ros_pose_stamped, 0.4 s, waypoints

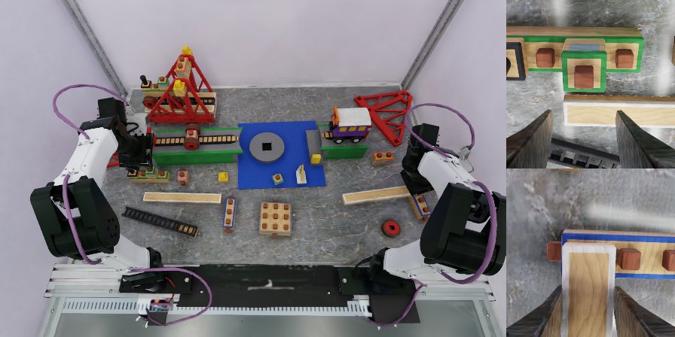R 257 -461 66, 8 -60 -79, -99 -15 2, 31. L 320 371 108, 35 0 -94, -2 -100 -1, 39. Camera -110 4 850, 49 3 -87, 1 -100 -3
right_pose: {position: {x: 0.2566, y: -0.4606, z: 0.0658}, orientation: {x: 0.721, y: -0.614, z: 0.238, w: 0.215}}
right_gripper: {position: 0.0313}
left_pose: {position: {x: 0.3200, y: 0.3706, z: 0.1084}, orientation: {x: -0.984, y: 0.008, z: -0.176, w: 0.003}}
left_gripper: {position: 0.0392}

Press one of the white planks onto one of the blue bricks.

right_pose: {position: {x: 0.2577, y: -0.4620, z: 0.0606}, orientation: {x: 0.714, y: -0.621, z: 0.239, w: 0.216}}
right_gripper: {position: 0.0173}
left_pose: {position: {x: 0.3198, y: 0.3706, z: 0.1084}, orientation: {x: -0.984, y: 0.008, z: -0.176, w: 0.003}}
left_gripper: {position: 0.0389}
